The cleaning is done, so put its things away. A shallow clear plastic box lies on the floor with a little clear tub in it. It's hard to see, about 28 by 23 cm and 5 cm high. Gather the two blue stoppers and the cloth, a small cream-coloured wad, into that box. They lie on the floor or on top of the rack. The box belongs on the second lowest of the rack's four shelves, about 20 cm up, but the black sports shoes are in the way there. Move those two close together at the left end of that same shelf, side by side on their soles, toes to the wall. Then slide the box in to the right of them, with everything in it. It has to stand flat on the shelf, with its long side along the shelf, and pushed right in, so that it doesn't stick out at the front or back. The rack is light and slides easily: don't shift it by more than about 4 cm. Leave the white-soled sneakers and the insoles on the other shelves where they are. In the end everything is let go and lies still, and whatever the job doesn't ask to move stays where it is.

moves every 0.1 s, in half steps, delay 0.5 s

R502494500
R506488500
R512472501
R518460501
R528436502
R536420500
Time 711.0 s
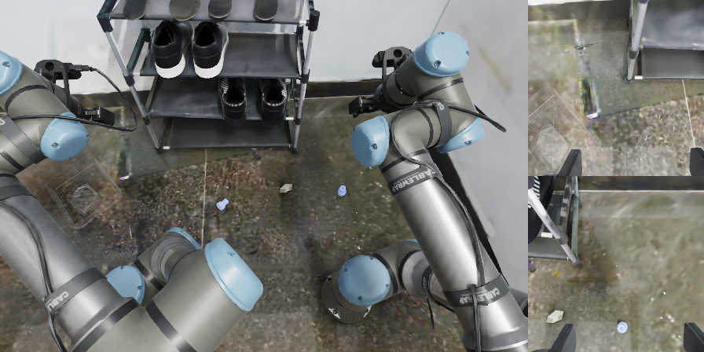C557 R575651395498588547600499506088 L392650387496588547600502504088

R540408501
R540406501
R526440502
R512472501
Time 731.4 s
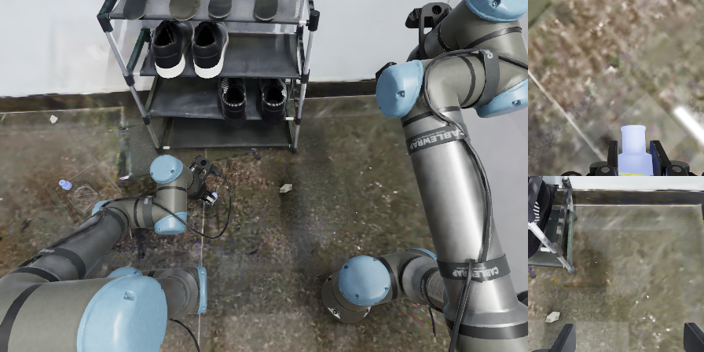C557 R585628396498588547600499506088 L451731379521594526578499437030

L447492551500476500490
L387484599500452502490
L319482636498428502490
L258486651498410502490
L202496643498398500490
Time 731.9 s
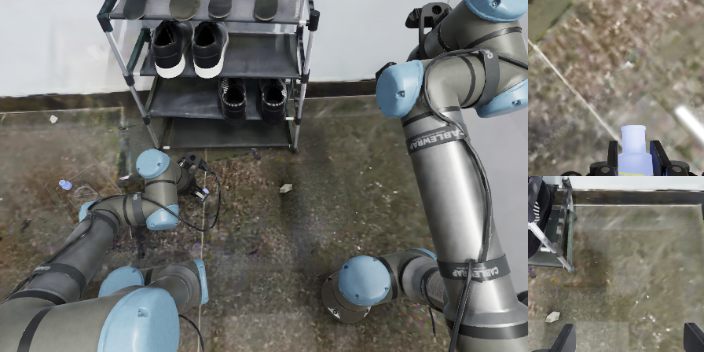C557 R585628396498588547600499506088 L448729379521594526578500438030

L296500585500432500490
L277508564500432500490
L245518543502424500490
L269518537502432502490
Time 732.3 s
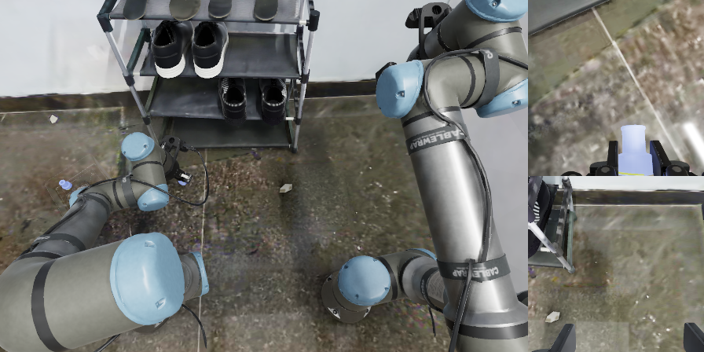C557 R585628396498588547600499506088 L420726401509595531596500473030

L287524508502438502490
L292528490502442502490
L253534480502430500490
L347526476502456500490
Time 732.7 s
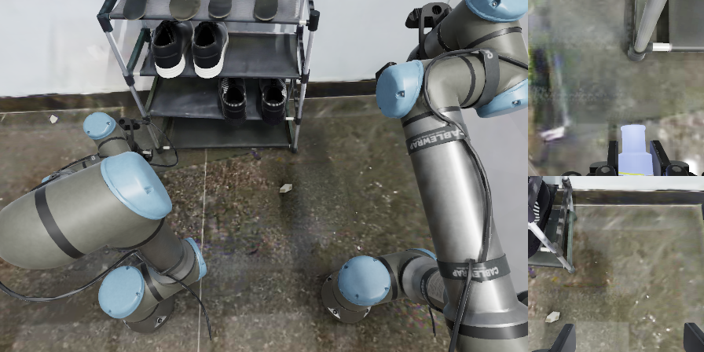C557 R585628396498588547600499506088 L383726414496595532599500514030

L431512487500480500490
L482504497
hold
hold
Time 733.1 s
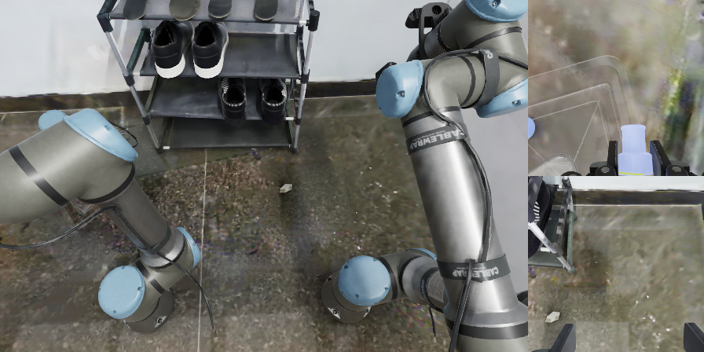C557 R585628396498588547600499506088 L334732415480594527581500559030

hold
L498512502
L498522502
L498524500
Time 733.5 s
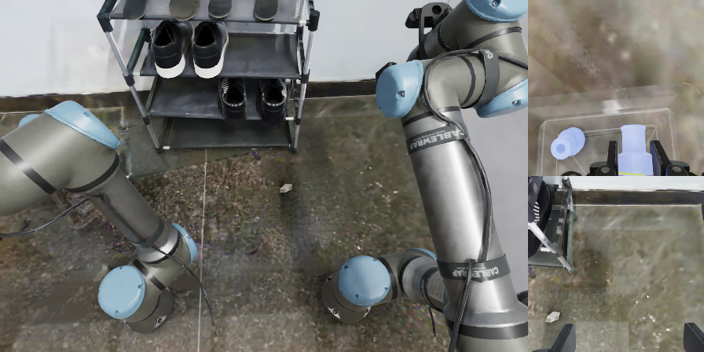C557 R585628396498588547600499506088 L325734414478594525575500566030

L500526500
L500528500
L500534500
L500534500
L500534502
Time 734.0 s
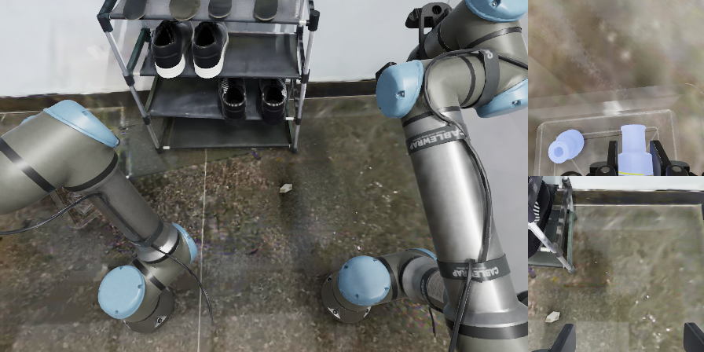C557 R585628396498588547600499506088 L325736414478594525575500566030

L498536502
L500522500
L500514498
L500506498
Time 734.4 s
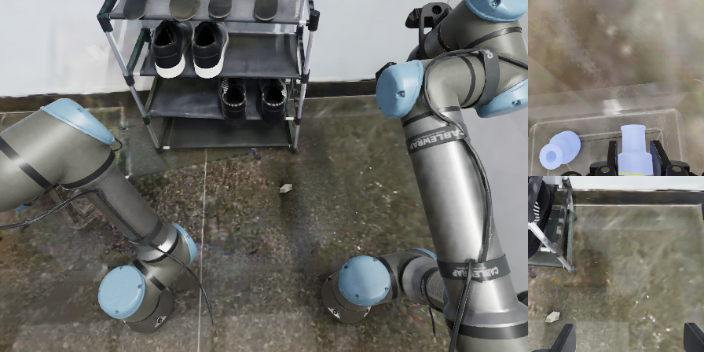C557 R585628396498588547600499506088 L325742414478594525575500566030

L500504500502500500514
L500504500500500500513
L502496498500500500513
L500488498500500500509
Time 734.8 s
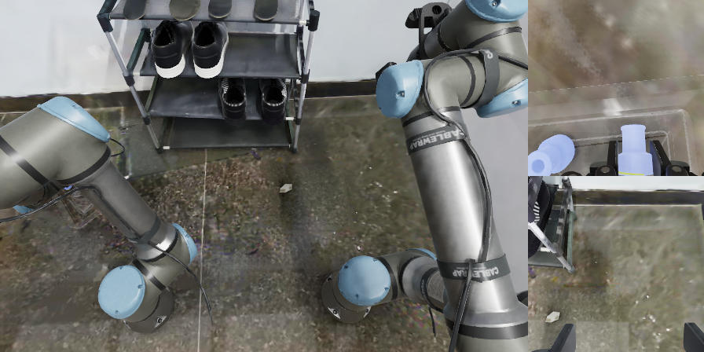C557 R585628396498588547600499506088 L325746415478594525575500566030

L500470498
L502456498
L502430498
L502412496
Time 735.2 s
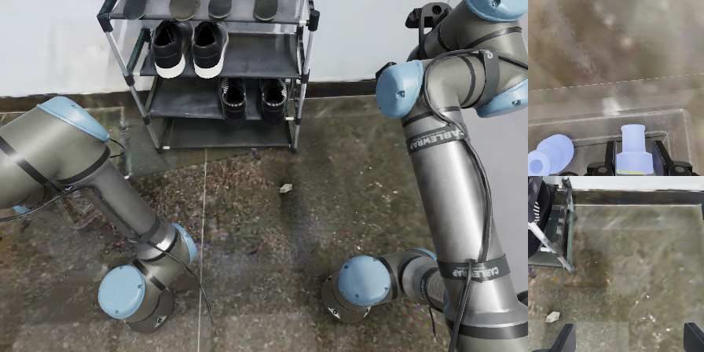C557 R585628396498588547600499506088 L325747415478594525575500566043

L500436498
L500470498
hold
hold
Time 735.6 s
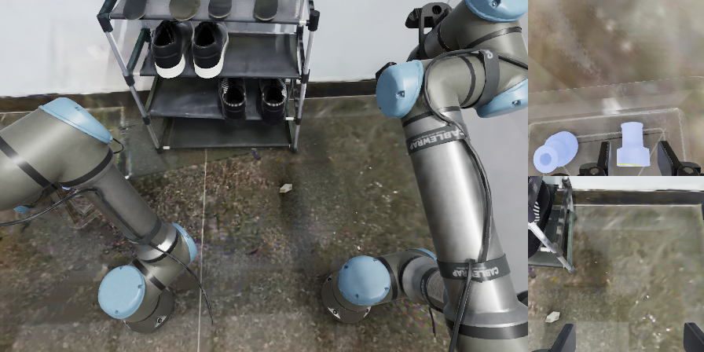C557 R585628396498588547600499506088 L325741414478594526575500566043

L510496507500502502500
L537490520502506506500
L579480541505512514500
L625468556511518521500
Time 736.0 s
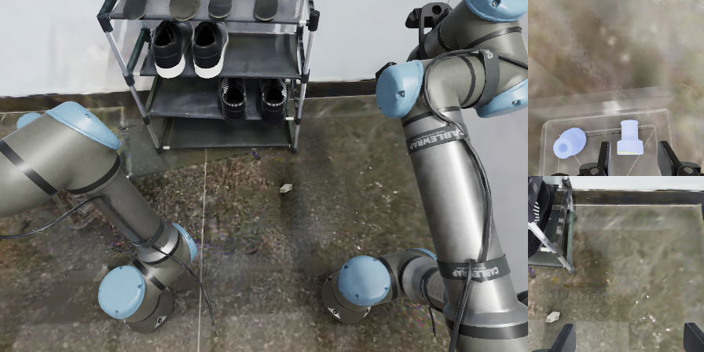C557 R585628396498588547600499506088 L325732414478594526575500566043

L664458563514524527500
L697446559520528529500
L721438547524530530500
L737430525530532528500
L743426500534532524500
L738424473539532521500
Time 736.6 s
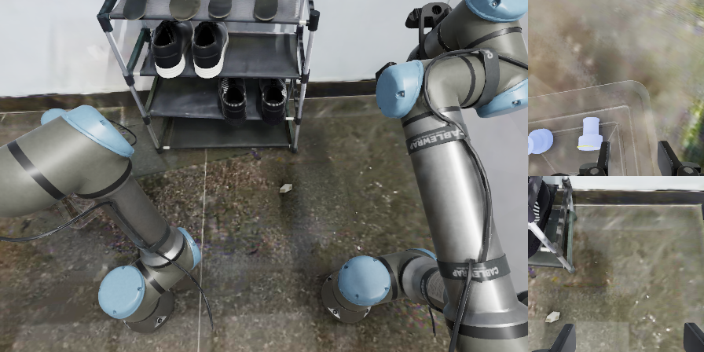C557 R585628396498588547600499506088 L345727423470589533581506558043

L724424450539530515500
L699430433537528510500
L667436425534524504500
L631448426530520502500
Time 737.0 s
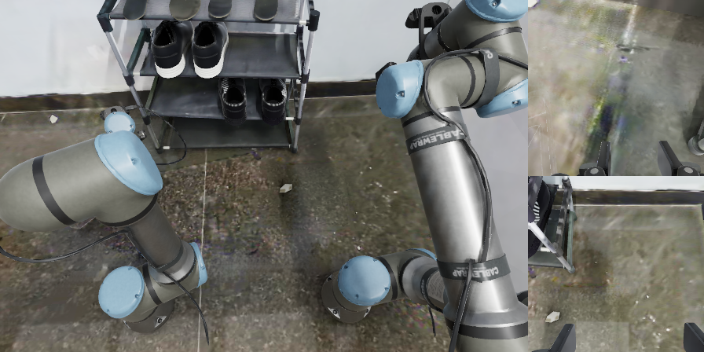C557 R585628396498588547600499506088 L386715429464575555590512542043

L594458438524516500500
L557476458514510499500
L525488480506504498500
L506498494
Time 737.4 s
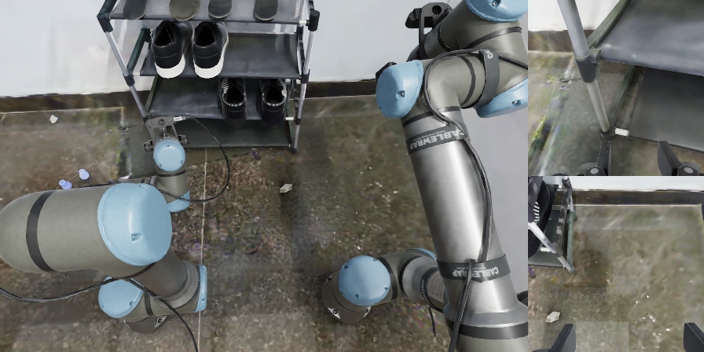C557 R585628396498588547600499506088 L424702418471557577595511528043

hold
hold
hold
L519494515502502500500
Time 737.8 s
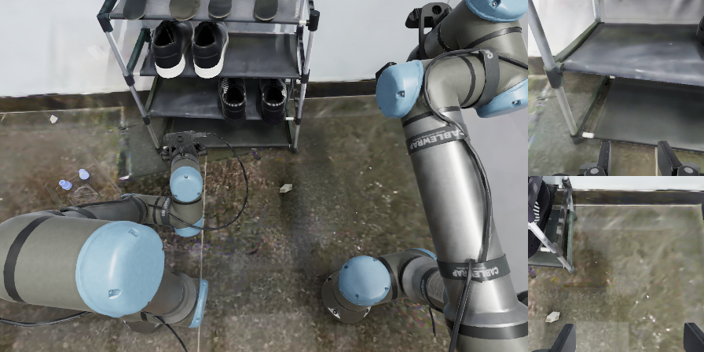C557 R585628396498588547600499506088 L437696410477548584597508522043

L573476555508506499500
L648460596514512495500
L711458608518514493500
L723472585519514491500
L673486549514510493500
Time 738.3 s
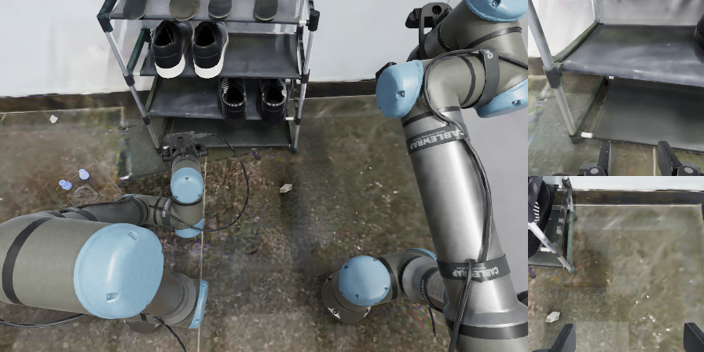C557 R585628396498588547600499506088 L437696410477548585597508522043

L585496520506506496500
L522500503
hold
hold
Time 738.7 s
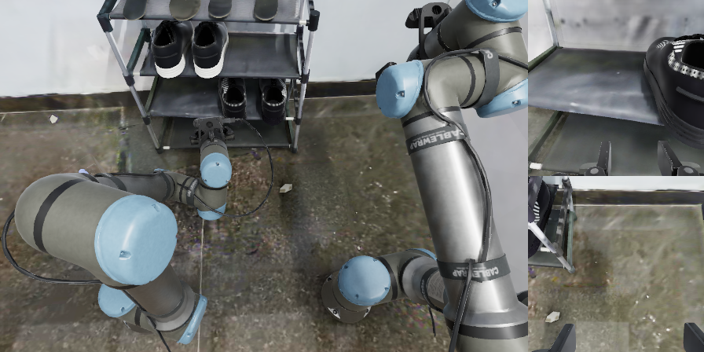C557 R585628396498588547600499506088 L469690427485540590599502515043

hold
hold
L497500512500498500540
L496502524500498500540
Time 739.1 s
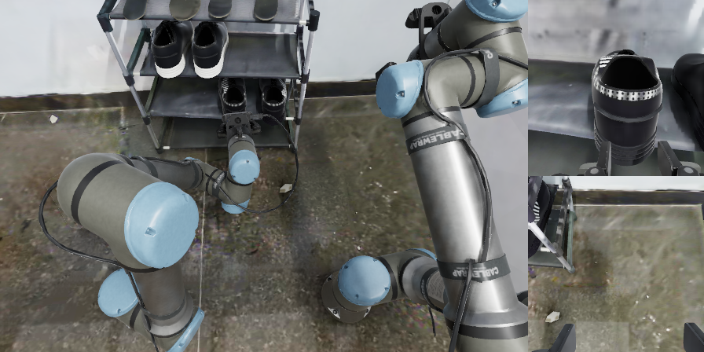C557 R585628396498588547600499506088 L480690429488538592599500513043

L494506534500498500540
L494508534500498500534
L494506526500498500522
L496504524500500500510
L496504524
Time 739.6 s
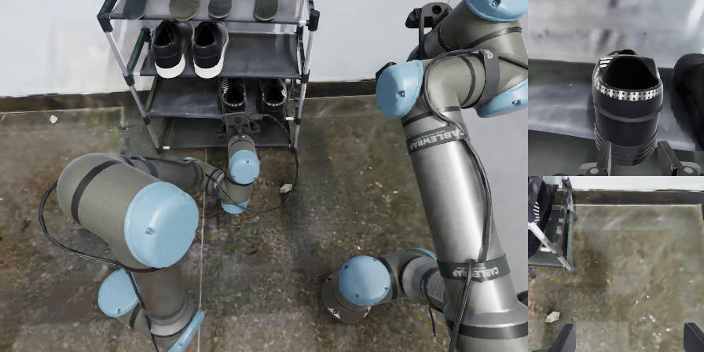C557 R585628396498588547600499506088 L480689430488538592599500513048

L496504528
L498504526
L499504522
L499502520
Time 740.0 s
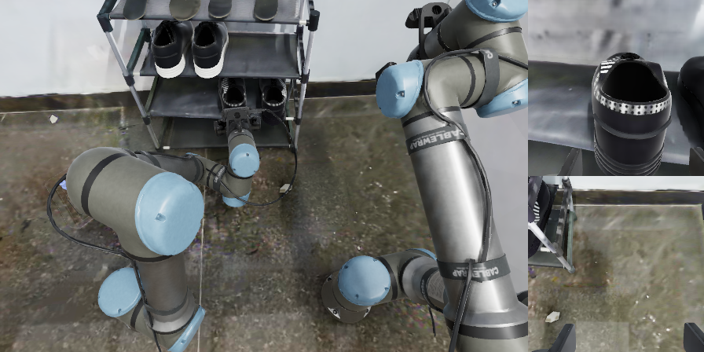C557 R585628396498588547600499506088 L479690436487538592599500514087

L497502518
L499502516
L499504516
L499504514
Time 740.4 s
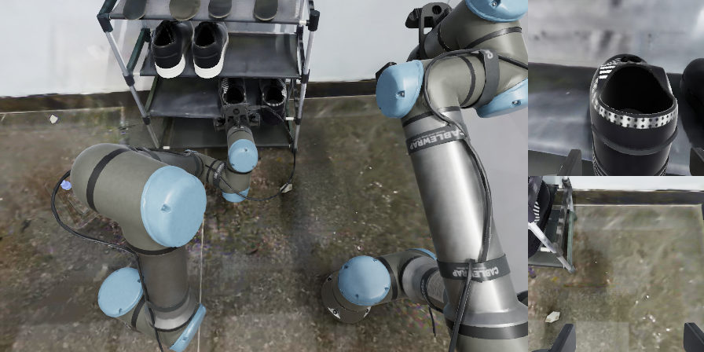C557 R585628396498588547600499506088 L478691440487538592599500514088

L497504514
L499502508
L499502508
L500502506
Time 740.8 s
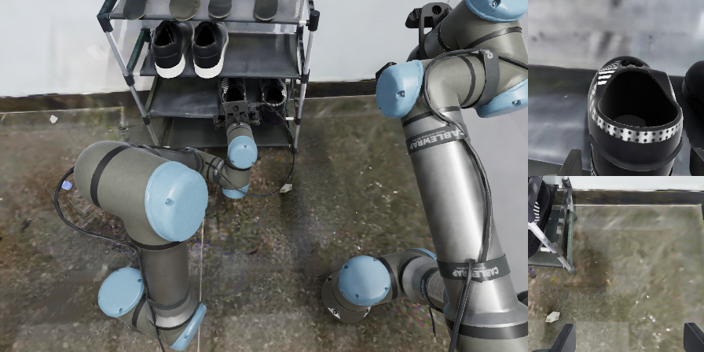C557 R585628396498588547600499506088 L478691443487537592599500514088

L500502506500500500460
L500502504500500500460
L502502504500500500460
L500502502500500500460
